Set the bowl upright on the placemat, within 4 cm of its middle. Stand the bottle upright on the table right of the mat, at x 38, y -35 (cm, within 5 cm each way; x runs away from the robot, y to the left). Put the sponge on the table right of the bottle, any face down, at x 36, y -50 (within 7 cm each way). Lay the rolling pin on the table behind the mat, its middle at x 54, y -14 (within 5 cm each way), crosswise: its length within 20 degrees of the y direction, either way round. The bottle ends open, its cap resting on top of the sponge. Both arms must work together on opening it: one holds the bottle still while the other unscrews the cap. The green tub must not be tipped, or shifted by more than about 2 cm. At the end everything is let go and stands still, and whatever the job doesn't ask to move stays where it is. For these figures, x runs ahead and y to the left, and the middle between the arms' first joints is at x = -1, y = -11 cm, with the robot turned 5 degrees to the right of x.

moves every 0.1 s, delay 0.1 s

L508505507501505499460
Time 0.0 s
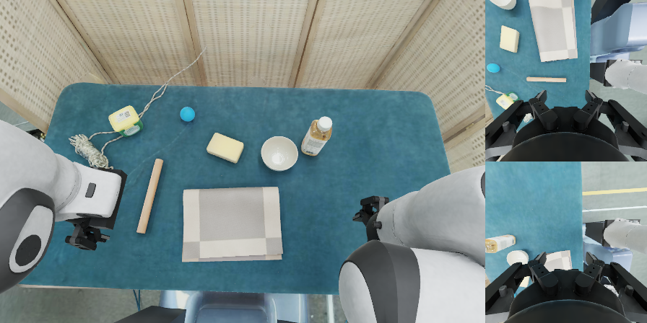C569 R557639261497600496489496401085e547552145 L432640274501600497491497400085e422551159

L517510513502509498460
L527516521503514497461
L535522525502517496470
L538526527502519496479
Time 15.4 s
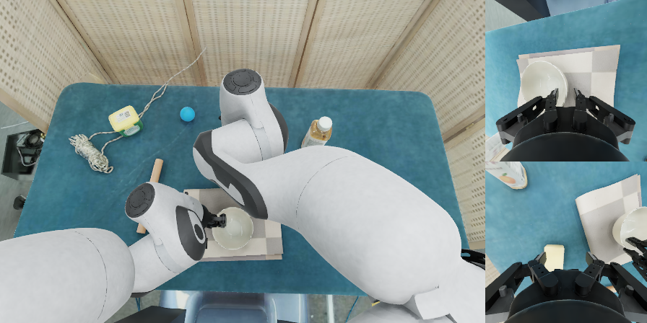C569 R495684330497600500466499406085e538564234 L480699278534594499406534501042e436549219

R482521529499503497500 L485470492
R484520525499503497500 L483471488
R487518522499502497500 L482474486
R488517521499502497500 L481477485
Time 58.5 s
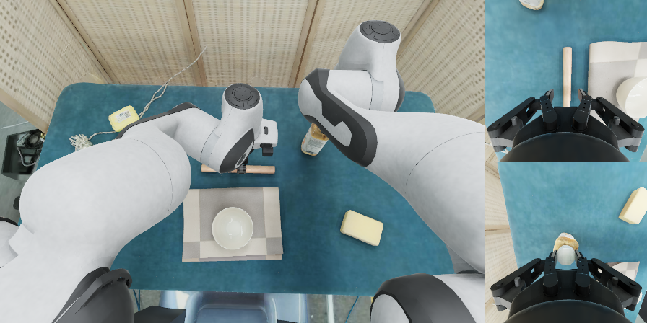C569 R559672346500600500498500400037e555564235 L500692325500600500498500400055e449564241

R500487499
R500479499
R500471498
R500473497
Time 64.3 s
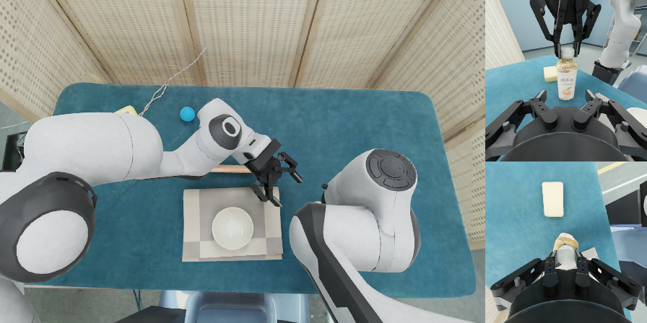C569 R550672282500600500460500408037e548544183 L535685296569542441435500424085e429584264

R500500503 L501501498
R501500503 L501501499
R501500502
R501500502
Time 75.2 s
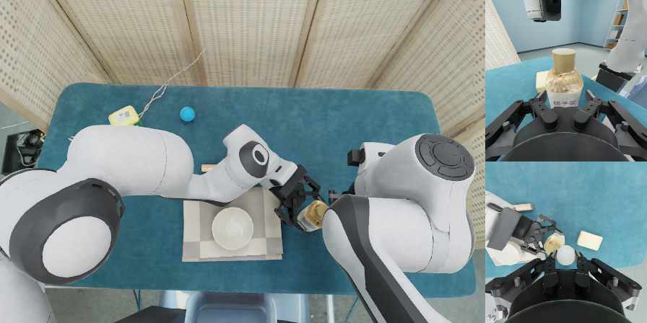C569 R565659282500600501599500489037e554544175 L552691280569542440434500424085e436587264

R540518490 L487488516
R536527491 L478483522
R534534493 L471480524
R531540494 L466478525
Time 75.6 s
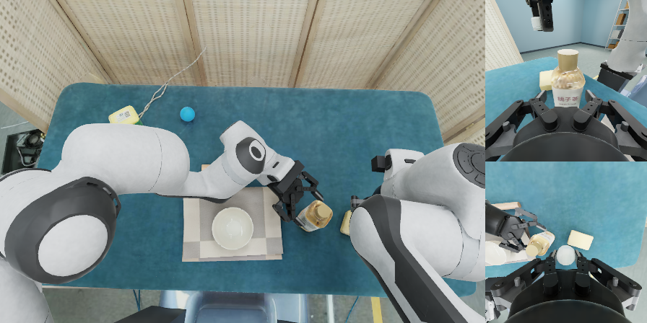C569 R576664280500600501599500489037e556544177 L549689285570541442436501423085e434586264

R529543494 L464478524499503501500
R527545495 L466479522499503502500
R525545495 L468481519499503503500
R522546496 L477486512499503503500
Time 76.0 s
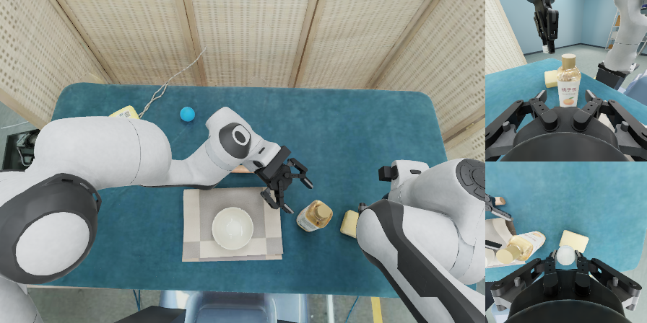C569 R584675278501600500599499490037e557544186 L541684293571541442436502423085e430584264

R519547497 L485491505499503503500
R515549498 L490495500498503503500
R512551498 L493497498498503503500
R508551498 L493497498498502503500
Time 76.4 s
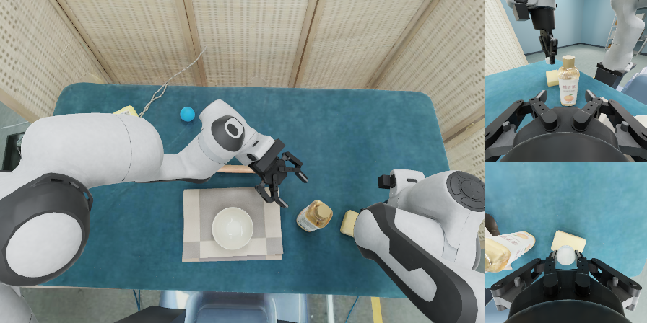C569 R589687278501600500600499491037e557546198 L539682295571541442436503423085e428583263

R506551498 L493497499498502503500
R504542499 L494497500499502503500
R501533500 L495498501
R500523502 L498498501
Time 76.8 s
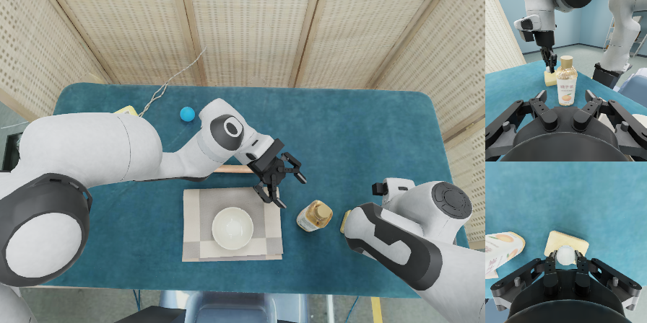C569 R590699276501600500600499491037e557549209 L537681295569541440434500424085e428582263

R500516503
R501510504501502502525
R501507503501502502525 L501501499
R501505502500502502525
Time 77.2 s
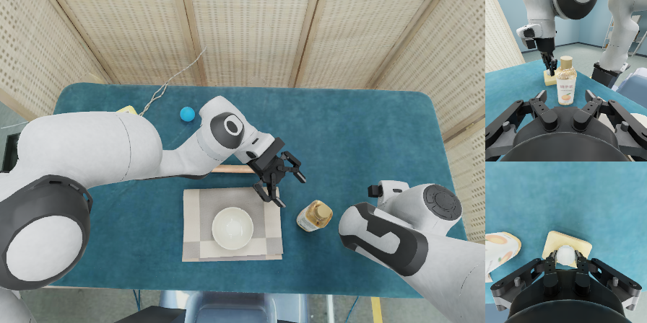C569 R590702277501600500600499490044e557551213 L537681294568542440434500425085e429582262

R501505502500501501519
R500505502500501501510
R500505502
R500505501
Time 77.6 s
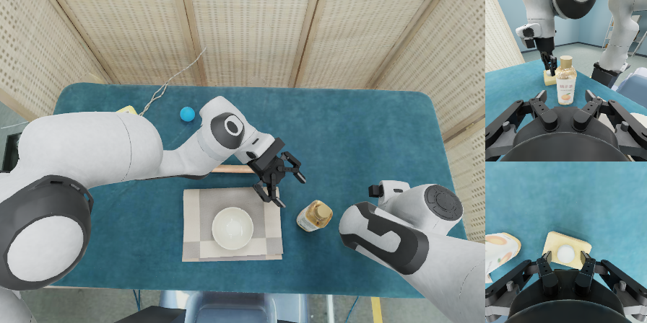C569 R590702277501600500599499490062e557551214 L537681295568543440434499425085e429582262

R501504501
R501503501
hold
hold
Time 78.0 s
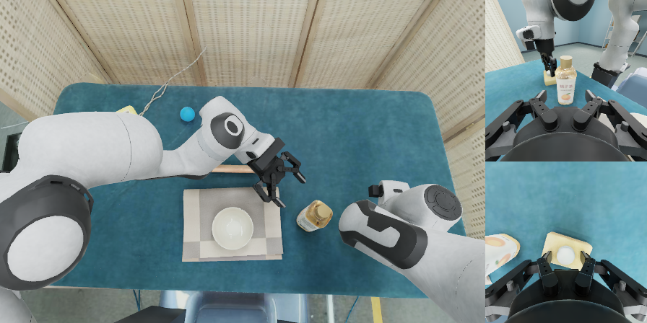C569 R590703277500600500599500489062e557551215 L537681295568543440434499425085e429582262

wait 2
R499488499
R499478499
R499469499
R499463497
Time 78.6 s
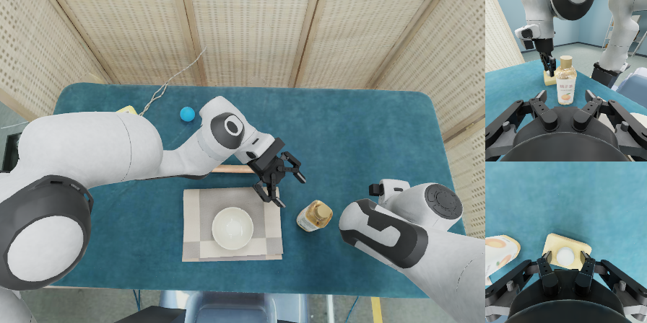C569 R591701279501600501600499490062e558551213 L537681295568543440434499425085e429582262

R497463495
R496471493
R496475492
R496480490
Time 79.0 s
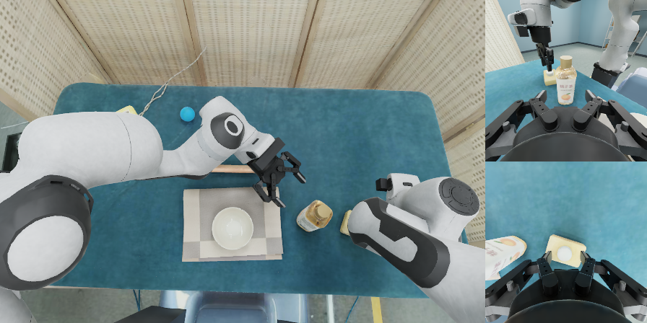C569 R591693280500600502600500490062e558548206 L537681295568543440434499425085e429582262

R496483489497501500500
R496484489497501500500
R496484490497501500500
R497484490
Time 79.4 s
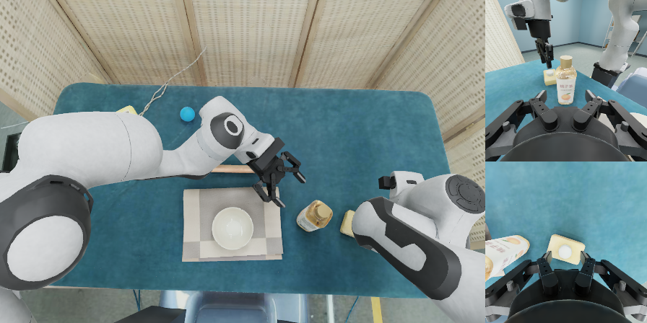C569 R591690280500600502600500491062e558547202 L537681295568543440434499425085e429582262

R497483490
R498486490
R498489490
R498492490498502499500
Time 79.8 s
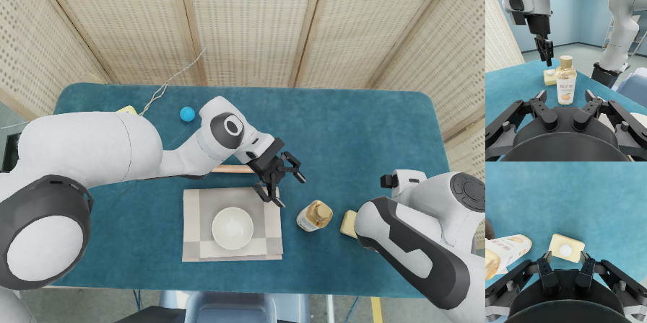C569 R591687280500600502600501491062e558546200 L537681295568542440434500425085e429582262

R498494490497502499500
R498494490497502499500
R498495491
R497496494
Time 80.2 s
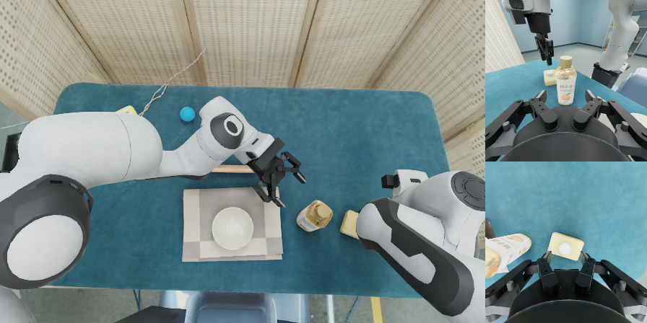C569 R591686278500600500599500489062e558546198 L537681295568542440434500425085e429582263

R497498496
R498500498
hold
hold
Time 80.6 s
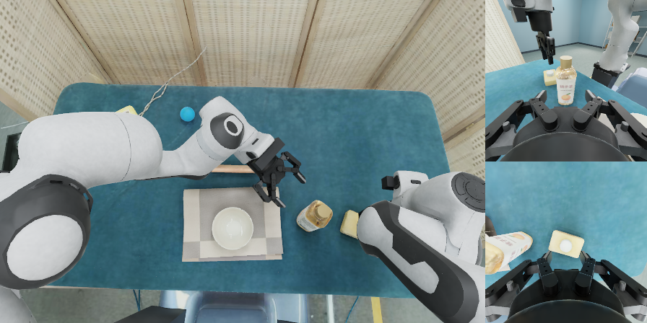C569 R590685277500600500599500489062e558546196 L537681295568542440434500425085e429582263

hold
hold
hold
hold
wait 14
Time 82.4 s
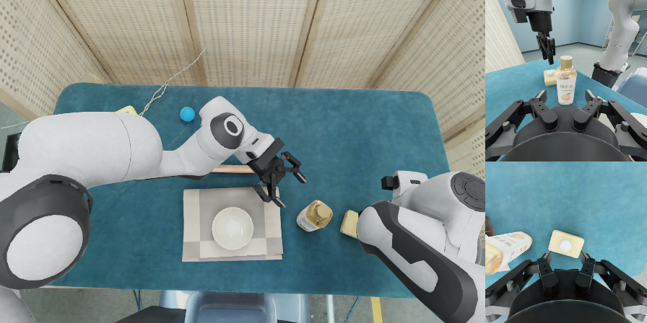C569 R590686277500600499599500489062e558546197 L537681295568542440434500425085e429582263

hold
hold
hold
hold
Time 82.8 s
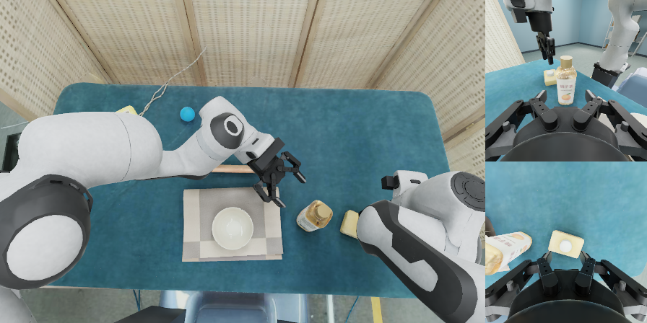C569 R590686277500600499599499489062e558546197 L537681295568542440434500425085e429582263

hold
hold
hold
hold
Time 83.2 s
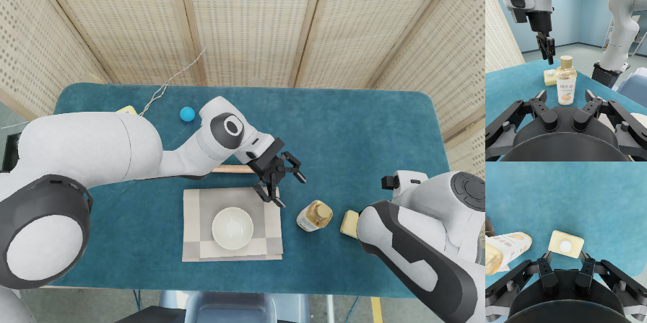C569 R590686277501600500599499489062e558546197 L537681295568542440434500425085e429582263

hold
hold
hold
hold
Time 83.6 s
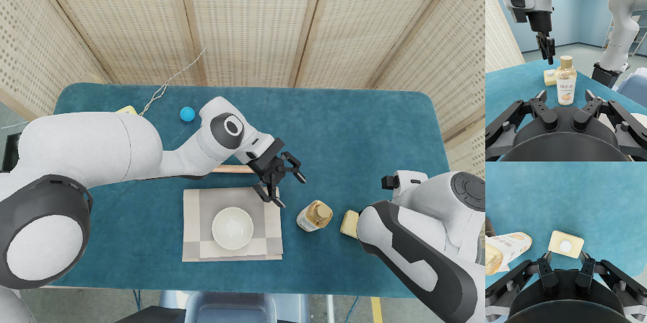C569 R590686277501600500599499489062e558546197 L537681295568542440434500425085e429582263

done
